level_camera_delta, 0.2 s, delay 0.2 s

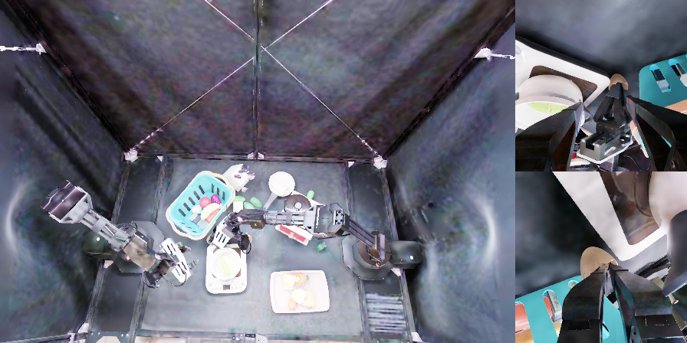R -170 1190 261, -58 77 -25, -28 -48 -83, 0. L -224 1101 185, 29 93 24, -59 -2 81, 45. Camera 1225, 1 90 44, 100 -2 0

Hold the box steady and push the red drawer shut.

R499482499500500502500 L498507498502501503501
